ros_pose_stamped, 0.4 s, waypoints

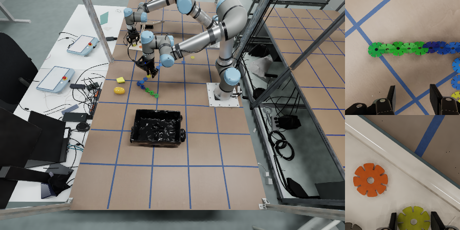R 826 -230 16, 0 0 -100, 87 50 0, 44. L 596 333 175, 0 0 -100, 82 -57 0, 44. Camera 460 1130 1018, -3 -48 -88, -100 -1 5
right_pose: {position: {x: 0.8256, y: -0.2305, z: 0.0161}, orientation: {x: 0.501, y: 0.865, z: 0.000, w: 0.002}}
right_gripper: {position: 0.0441}
left_pose: {position: {x: 0.5964, y: 0.3333, z: 0.1750}, orientation: {x: -0.887, y: -0.461, z: 0.001, w: 0.001}}
left_gripper: {position: 0.0443}

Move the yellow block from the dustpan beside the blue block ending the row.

right_pose: {position: {x: 0.8255, y: -0.2305, z: 0.0230}, orientation: {x: 0.501, y: 0.865, z: -0.001, w: 0.000}}
right_gripper: {position: 0.0364}
left_pose: {position: {x: 0.5965, y: 0.3333, z: 0.1751}, orientation: {x: -0.887, y: -0.461, z: 0.001, w: 0.001}}
left_gripper: {position: 0.0438}
